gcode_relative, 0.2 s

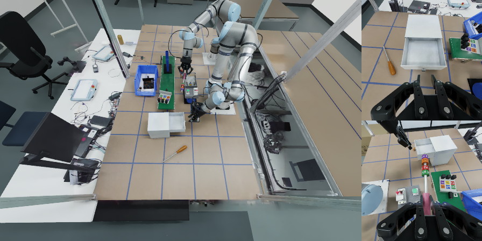R 397 284 265, 7 49 -87, 99 -14 0, 20. L 351 647 176, 50 2 -87, 8 -100 2, 35. Camera 461 1142 1032, -4 -49 -87, -100 0 5

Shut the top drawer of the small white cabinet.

T1 G91 G1 X0.0 Y0.0 Z0.0 A0.0 B0.0 C0.0 S0.3
T2 G91 G1 X-0.5 Y1.3 Z-0.5 A0.3 B-0.6 C-0.1 S35.1
